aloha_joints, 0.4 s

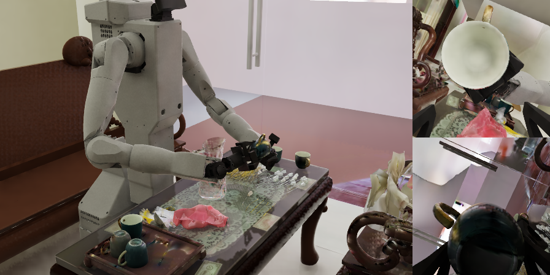R joints -20 -37 40 87 -98 -30 35, 593 -32 253, 32 94 15, 42 0 -91, 70. L joints 16 27 -36 -75 63 -2 64, 570 31 205, 21 -91 36, -91 -4 42, 89. Camera 1363 -1508 912, -53 77 -34, 82 57 0
[0.287, 0.468, -0.623, -1.304, 1.107, -0.039, 1.120, 0.98, -0.349, -0.640, 0.700, 1.524, -1.708, -0.529, 0.604, 0.78]

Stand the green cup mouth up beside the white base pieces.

[0.330, 0.448, -0.626, -1.323, 1.108, 0.003, 1.069, 1.00, -0.349, -0.640, 0.700, 1.524, -1.708, -0.529, 0.604, 0.32]
